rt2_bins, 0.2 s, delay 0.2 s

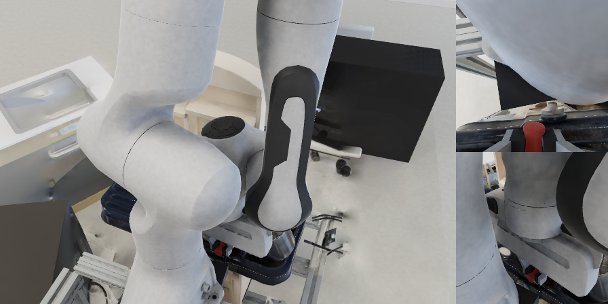R 88 -61 32, -16 -2 -99, 19 98 -5, 12. Camera -337 -205 732, 69 21 -70, 29 -96 0

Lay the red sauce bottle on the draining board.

0 132 120 141 136 120 115 237
